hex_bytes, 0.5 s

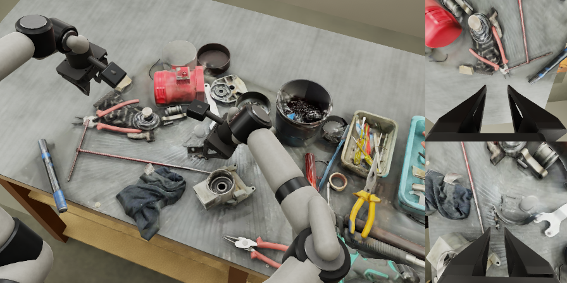R -8 910 518, -47 88 3, 42 20 88, 25. L -290 811 642, 0 100 -1, -51 -1 -86, 41. Camera 947, 0 86 51, 100 0 0

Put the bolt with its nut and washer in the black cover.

7BD8168EC7EE80E81DB6680080080080080080087B
